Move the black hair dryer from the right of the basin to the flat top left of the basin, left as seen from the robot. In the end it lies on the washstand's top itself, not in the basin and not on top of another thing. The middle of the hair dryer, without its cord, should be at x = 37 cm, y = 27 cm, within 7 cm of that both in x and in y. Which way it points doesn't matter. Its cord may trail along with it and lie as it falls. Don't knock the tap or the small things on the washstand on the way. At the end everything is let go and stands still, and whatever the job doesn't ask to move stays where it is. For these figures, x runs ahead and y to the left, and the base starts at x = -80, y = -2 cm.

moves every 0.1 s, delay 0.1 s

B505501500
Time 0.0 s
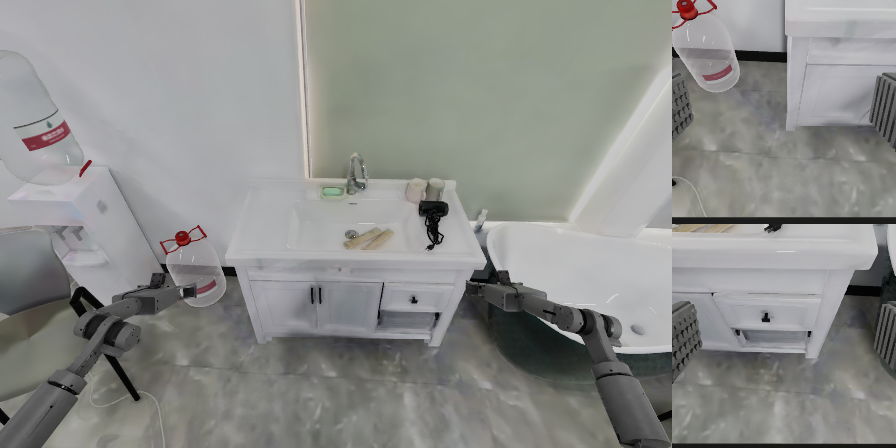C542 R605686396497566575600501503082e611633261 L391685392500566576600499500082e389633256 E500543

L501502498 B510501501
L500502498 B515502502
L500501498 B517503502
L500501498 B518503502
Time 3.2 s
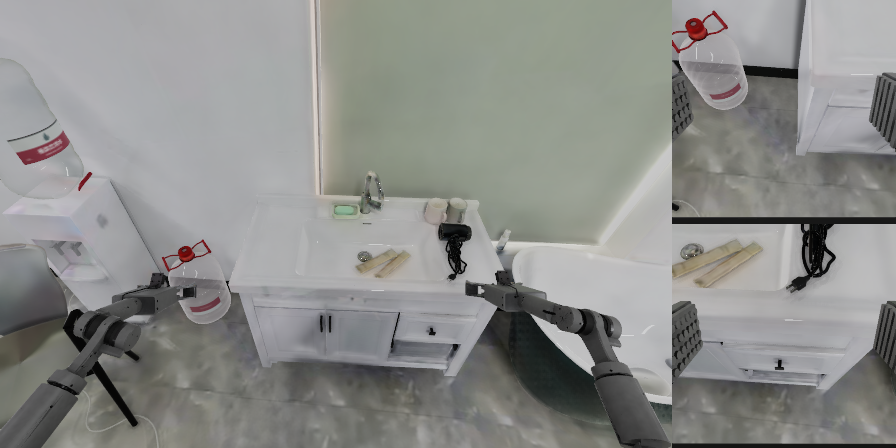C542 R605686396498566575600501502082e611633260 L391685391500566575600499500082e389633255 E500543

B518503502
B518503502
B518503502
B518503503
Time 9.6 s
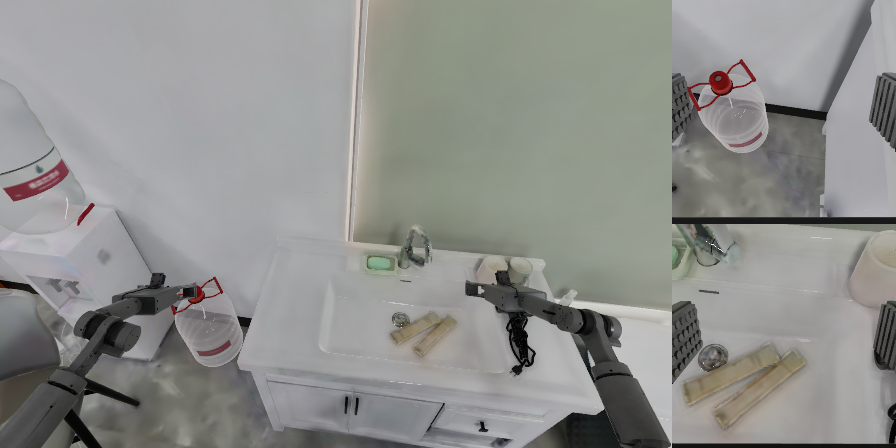C542 R605686396498566575600501502082e611633260 L391685391500566575600499500082e389633255 E500543

hold
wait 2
R502505500e503500500
R510518500499500501500e511498501
R522534497498501502500e521496503
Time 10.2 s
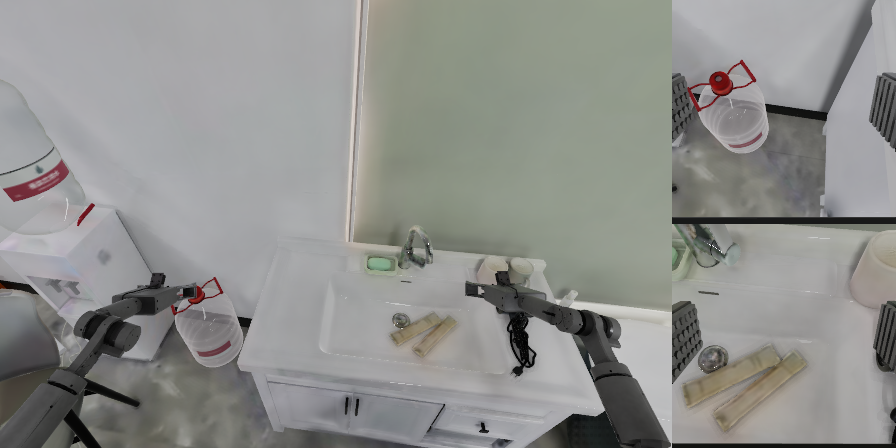C542 R605688396497566575600502502082e612632261 L391685391500566575600499500082e389633255 E500543

R537544494497503502500e529493503
R552550488496506500500e534491504
R563547485497508499500e533490504
R568541482497508498500e530490504
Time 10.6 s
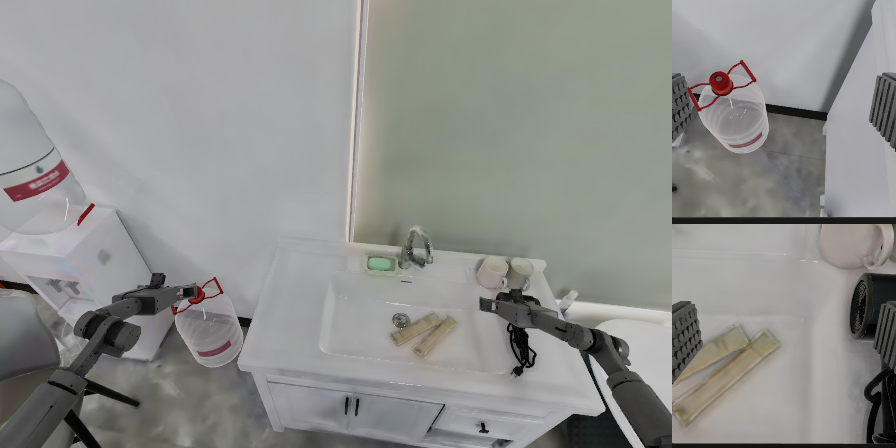C542 R626709393502569572600504494082e625629263 L391685391500566575600499500082e389633255 E500543

R560530482497507497500e524491504
R541518488498506497500e514494502
R516507494499502498500e505498501
hold
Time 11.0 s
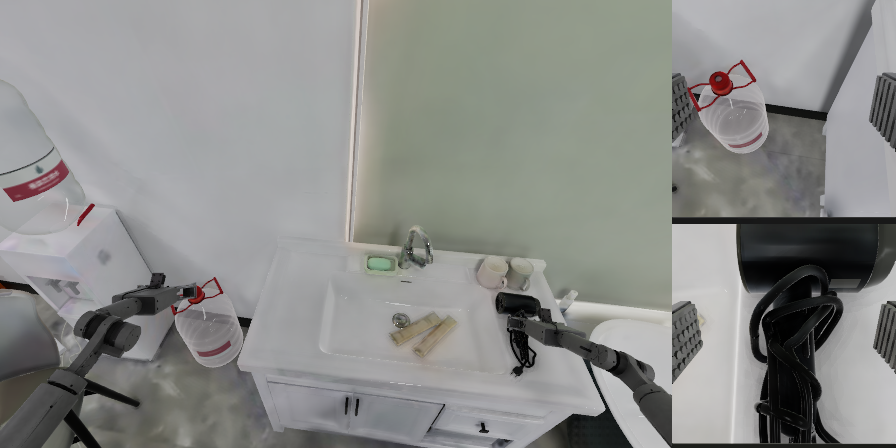C542 R645718387510571570599500486082e632627264 L391685391500566575600499500082e389633255 E500543

hold
hold
hold
R501505500497500501500
R502510500494500501500
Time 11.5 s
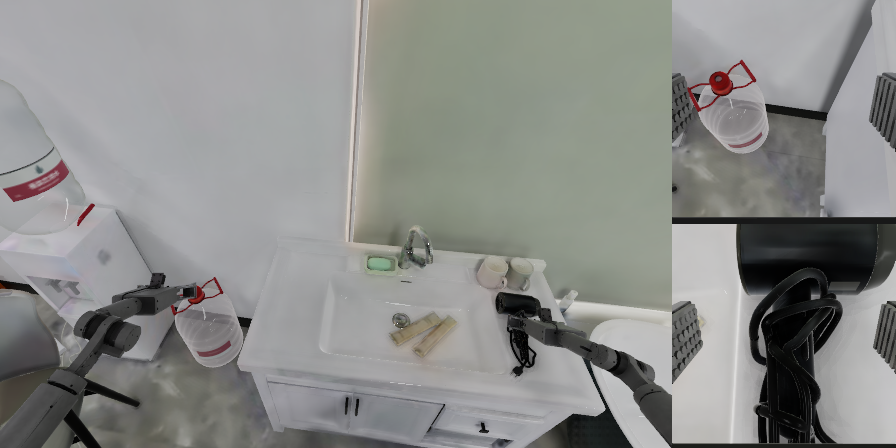C542 R644718387510572569599500486082e633626266 L391685391500566575600499500082e389633255 E500543

R502515501491499501500
R502519500490499502500
R502519500490499502500
R501516502492499501500
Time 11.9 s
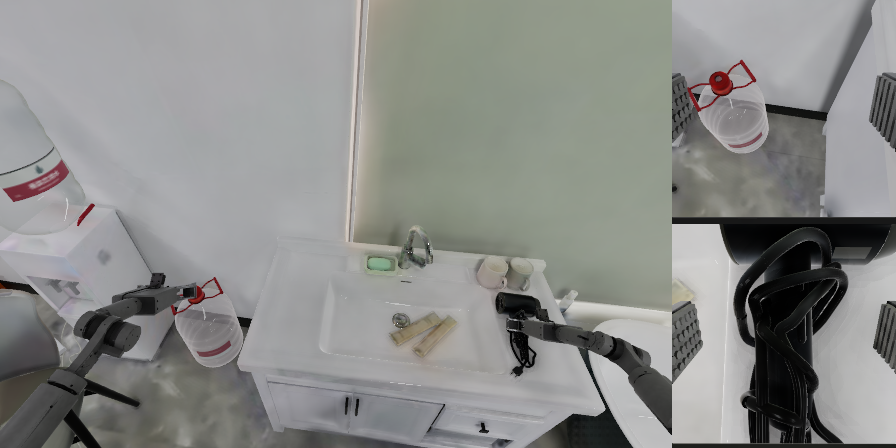C542 R646726386507582557599500487082e633625274 L391685391500566575600499500082e389633255 E500543

R501513501494500501500
R500509502496500501500
R500508501497500501500
R500507501497500500500
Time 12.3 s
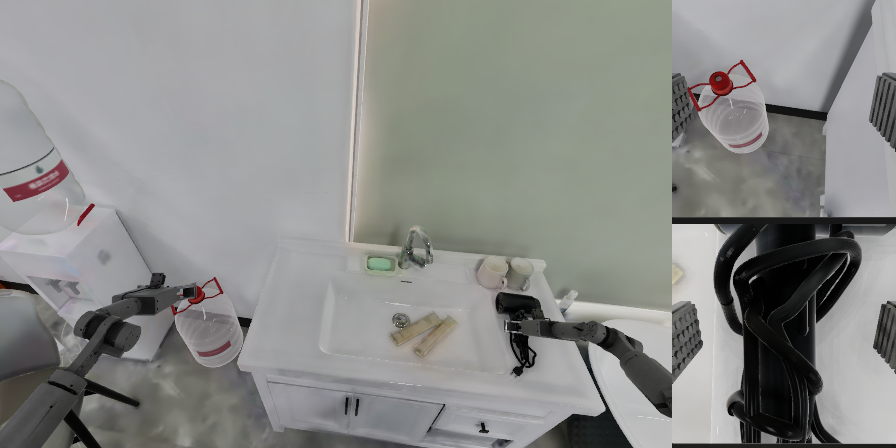C542 R646731387506586551599500487082e633623282 L391685391500566575600499500082e389633255 E500543

R500506501
R500504501498500501500
R500505500
R500505500498499500500
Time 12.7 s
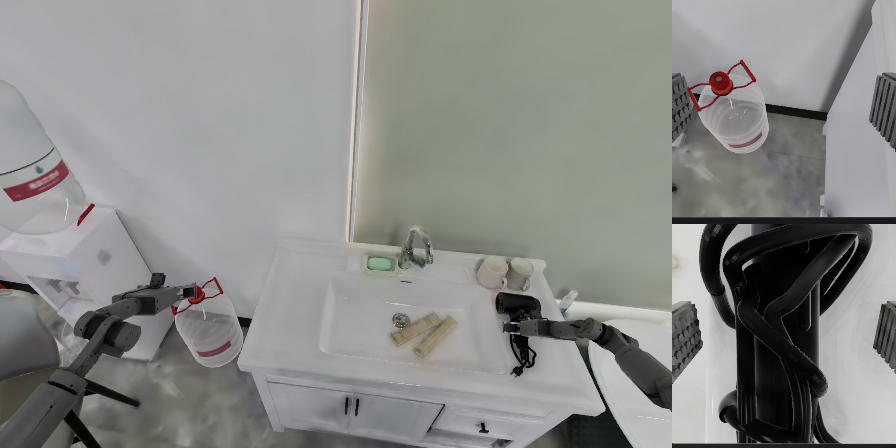C542 R646734387506587548599500487082e632622286 L391685391500566575600499500082e389633255 E500543

R499505500
R500502501
hold
hold
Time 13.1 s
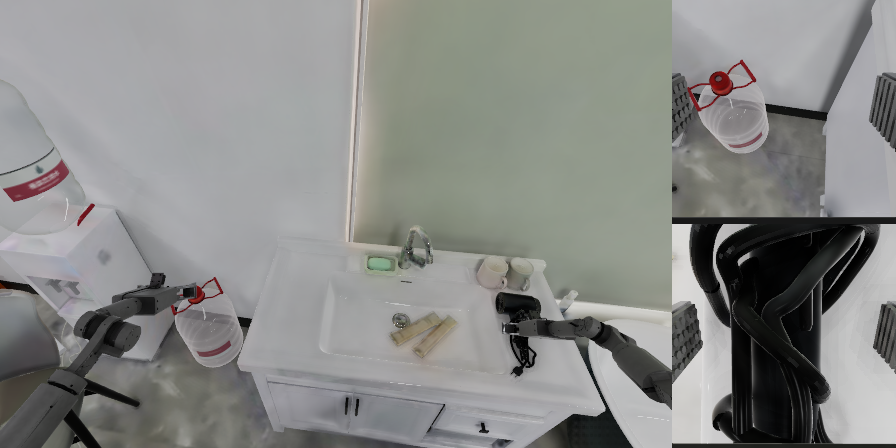C542 R646735387505588547599500488082e632621288 L391685391500566575600499500082e389633255 E500543

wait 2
R500500500499500500460
R500501500499500500460
R500500501500500500460
R500500500500500500460
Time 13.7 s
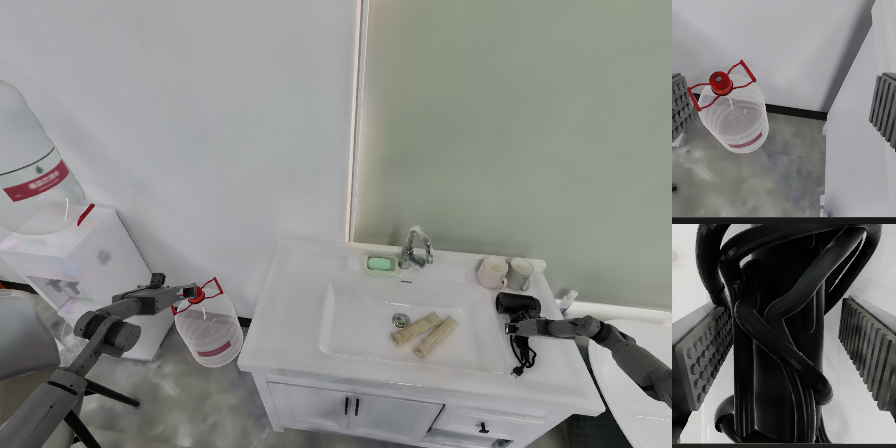C542 R646735387505588547599500489038e631621288 L391685391500566575600499500082e389633255 E500543

R500500500500501500462
R500500500500501500462
R499500500500500500462
hold
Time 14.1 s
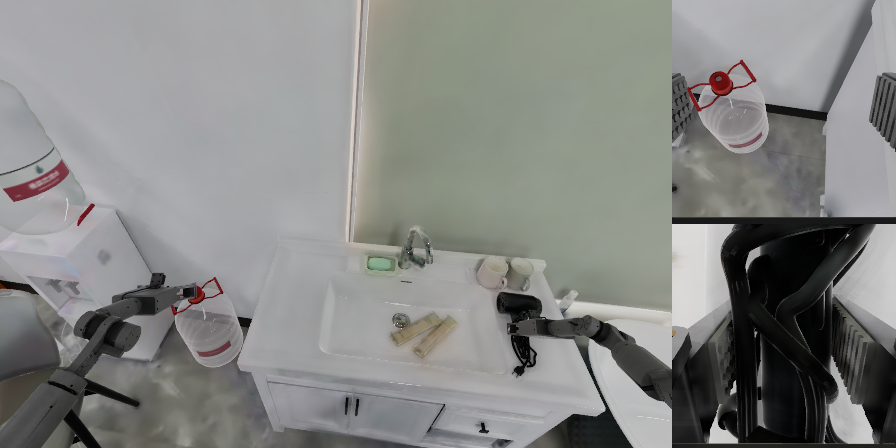C542 R646735387506588546599500488038e632621287 L391685391500566575600499500082e389633255 E500543

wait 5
R500492500
R500484499
R499477497
R498470497
R497470494
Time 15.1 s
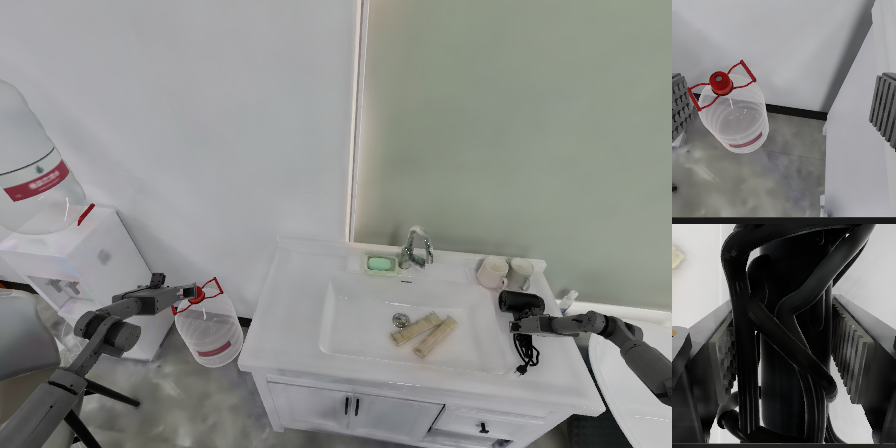C542 R644726385505589545599500488038e636622281 L391685391500566575600499500082e389633255 E500543

R496468493
R496474493
R497479494
R498489497
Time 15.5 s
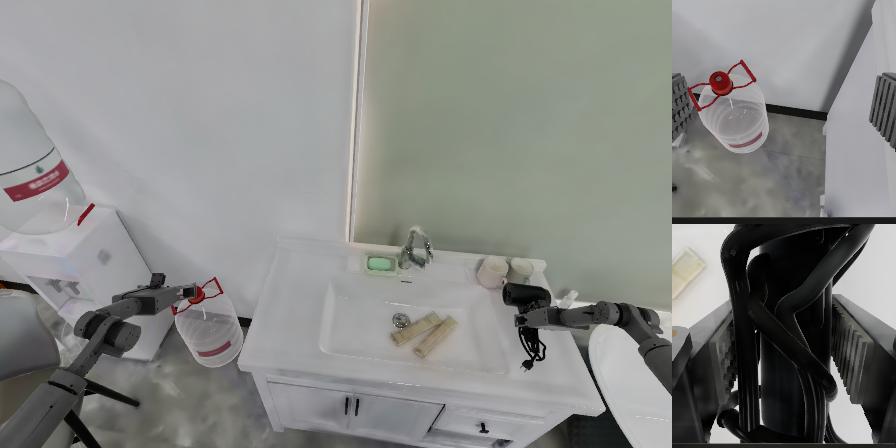C542 R642715382506589545599500488038e639622274 L391685391500566575600499500082e389633255 E500543

R500497500
hold
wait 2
R494503499e497501502
R476512497498500501490e489504505
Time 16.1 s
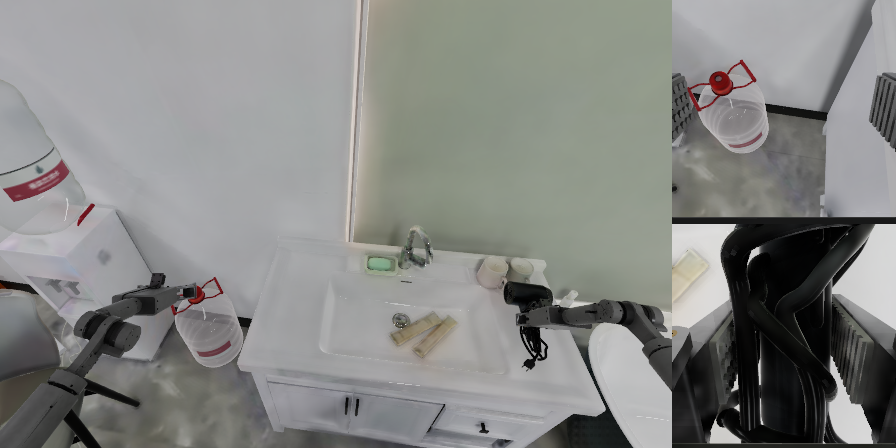C542 R642714382506589546599499488038e638622274 L391685391500566575600499500082e389633255 E500543

R451521496495501502490e479508511
R429526496494500503490e468510516
R414525496495499502490e462511518
R402519498496499501490e456510520
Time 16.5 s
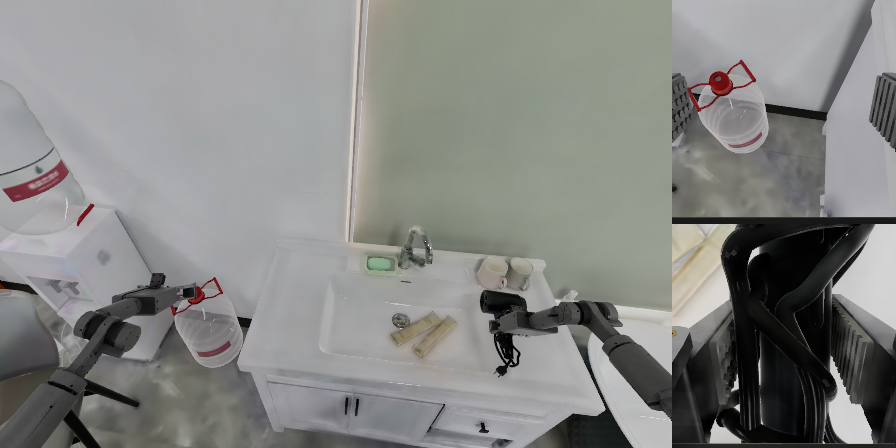C542 R616724379505592539599501485038e627625279 L391685391500566575600499500082e389633255 E500543

R394510501498497501490e451507522
R396501503501496500490e451504520
R402492506503496499490e453501519
R411485508505496499490e456498517
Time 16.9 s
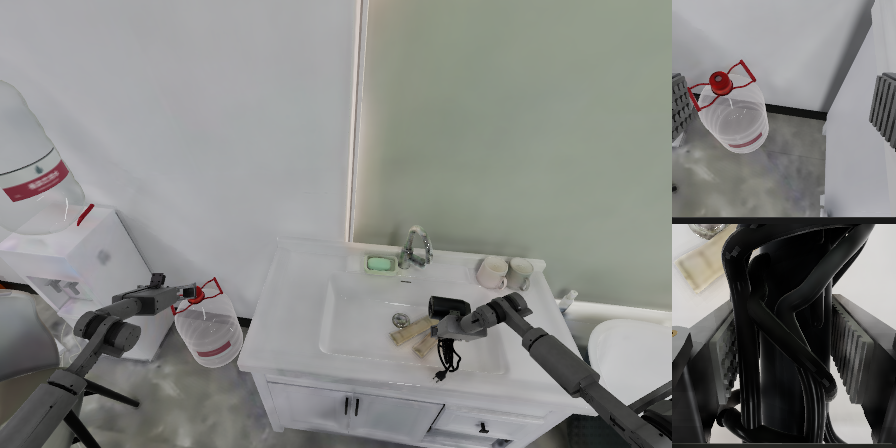C542 R574726378505592539599499490038e608627286 L391685391500566575600499500082e389633255 E500543

R423481508506496500490e462497513
R443482507506497499490e472497509
R465488504504498500490e483498505
R486495501e494499502
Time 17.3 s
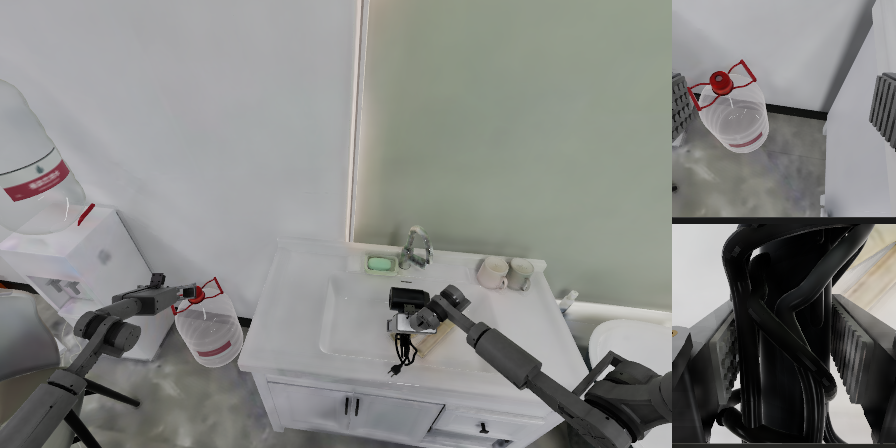C542 R548719380503589546600500494038e595626290 L391685391500566575600499500082e389633255 E500543

R498499500
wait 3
B505504506
B509507511
B512510516
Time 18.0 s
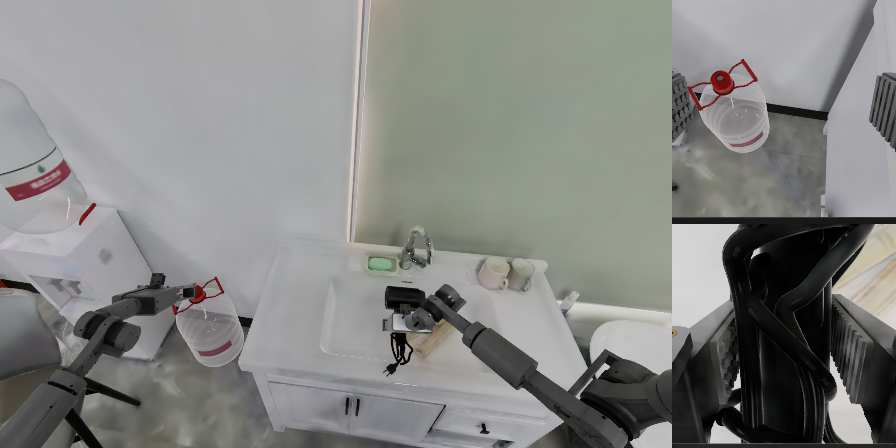C542 R548719380503589546600500494038e594626292 L391685391500566575600499500082e389633255 E500543

B514511517
B514512519
B514512519
B514512519
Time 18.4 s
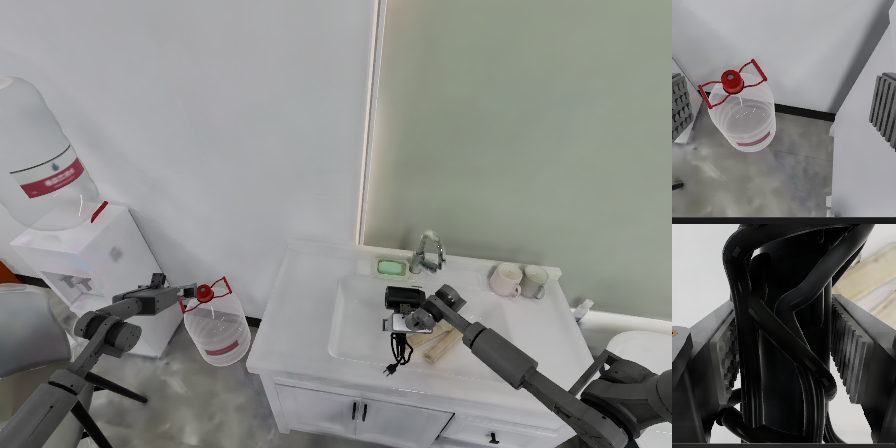C542 R548719380503589546600500494038e594626291 L392685391500566575600499500082e389633255 E500543

B515512519
B514511519
B514511519
B514511519
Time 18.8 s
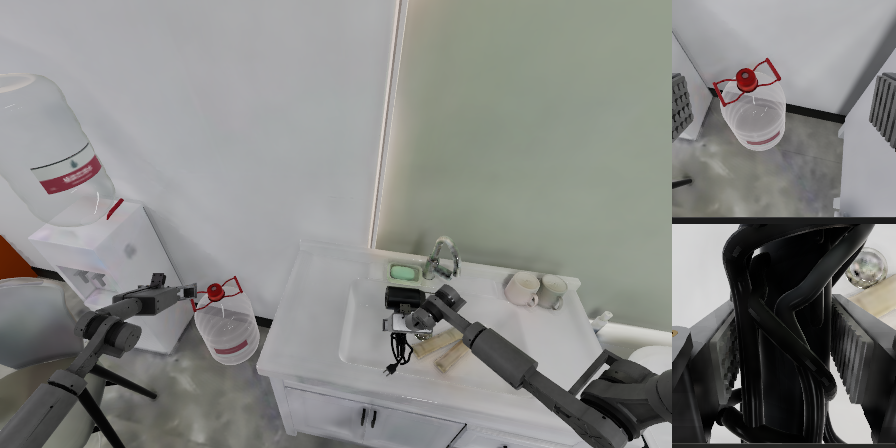C542 R548719380503589546600500494038e594626291 L391685391500566575600499500082e389633255 E500543

B514512519
B515512519
B515512519
B515512519
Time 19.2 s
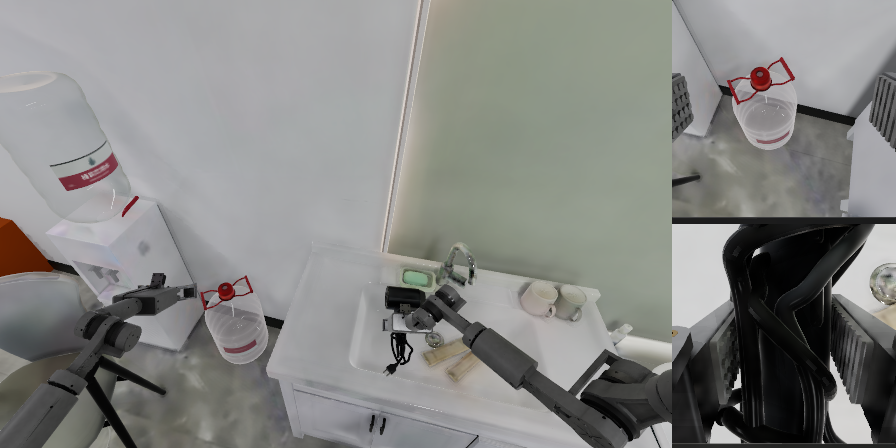C542 R548719380503589546600500494038e594626291 L392685391500566575600499500082e389633255 E500543

B514512519
B514512519
B514511519
B514511519
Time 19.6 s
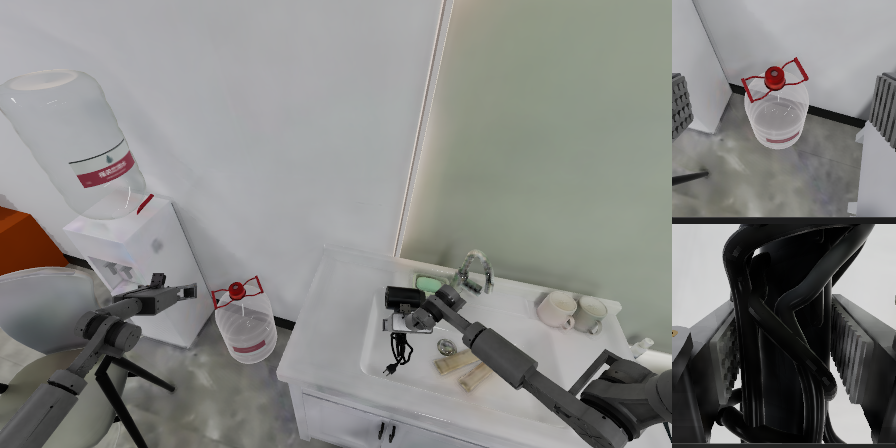C542 R548719380503589546600500494038e594626291 L392685391500566575600499500082e389633255 E500543

B514511519
B514512519
B514512519
B514512519
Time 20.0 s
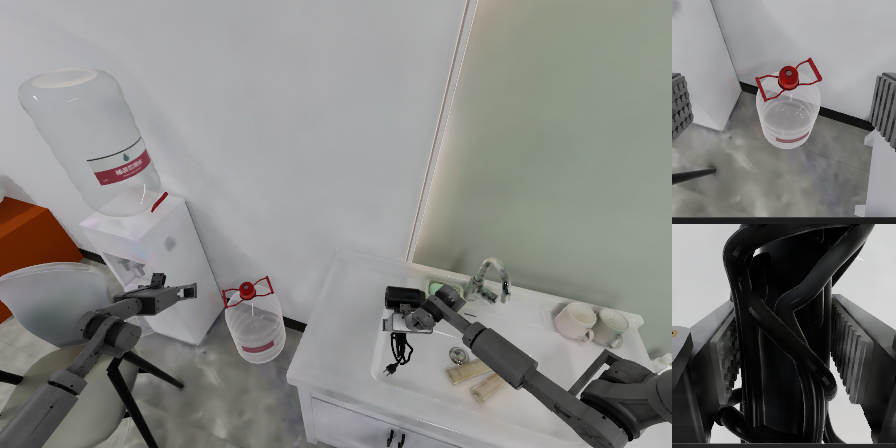C542 R548719380503589546600500494038e595626291 L391685391500566575600499500082e389633255 E500543

B515511519
B515511519
B515511519
B514512519
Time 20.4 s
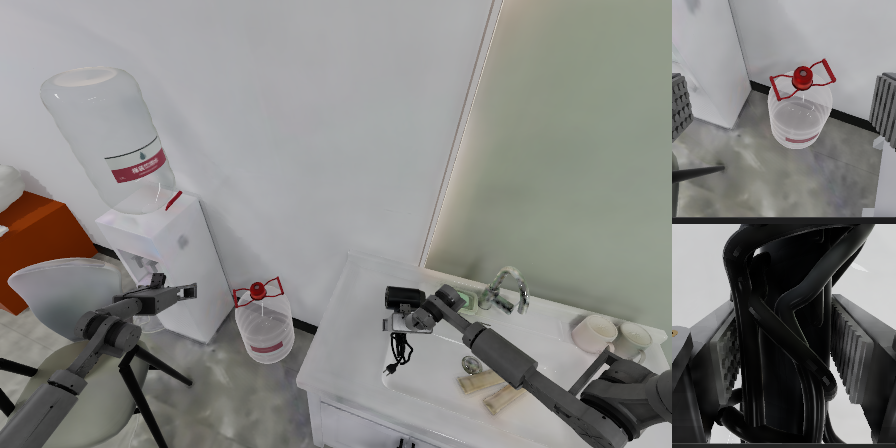C542 R548719380503589546600500494038e594626291 L392685391500566575600499500082e389633255 E500543

B514512519
B514512519
B514511519
B514511519
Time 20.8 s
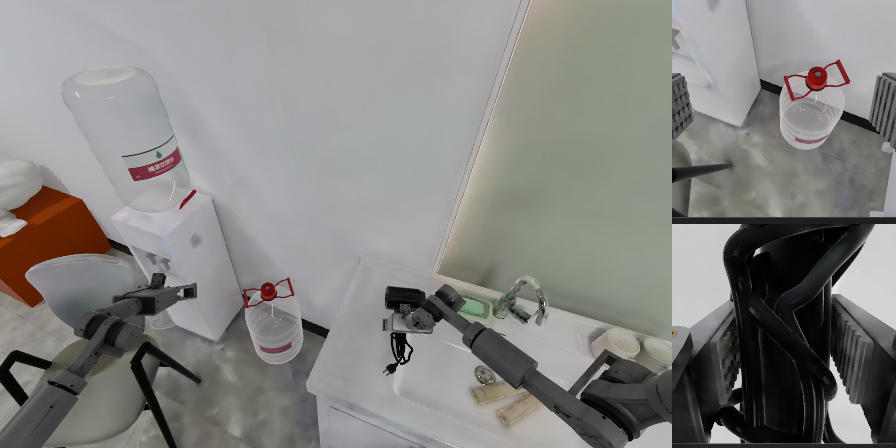C542 R548719380503589546600500494038e594626291 L391685391500566575600499500082e389633255 E500543

B514511519
B515511519
B511508514
B507505508
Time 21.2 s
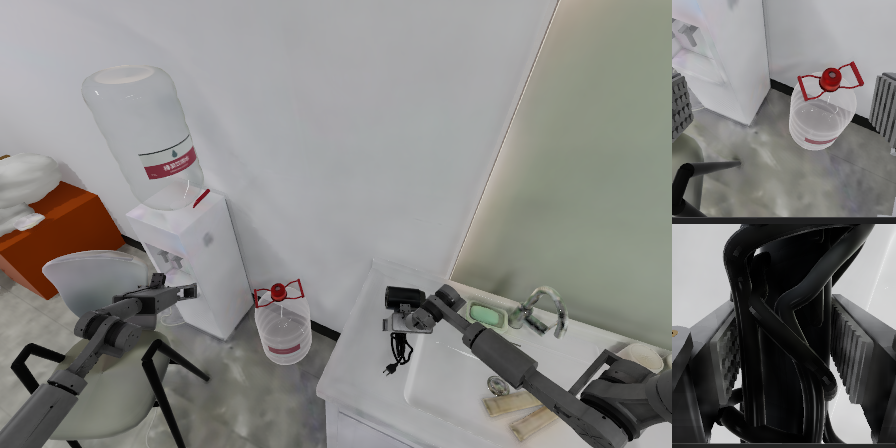C542 R548719380503589546600500494038e595626290 L391685391500566575600499500082e390633255 E500543

hold
hold
hold
hold
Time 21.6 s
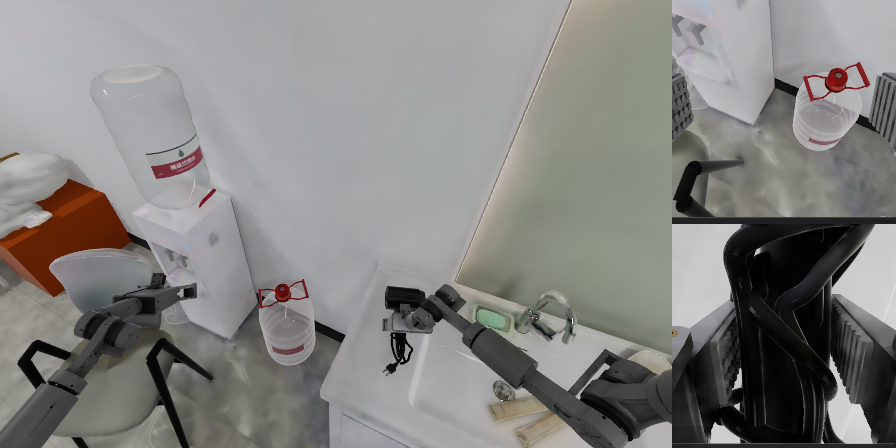C542 R548719380503589546600500494038e594626291 L391685391500566575600499500082e389633255 E500543

hold
R500509500
R500517501
R500520500
R499518500
R499515499e497495510
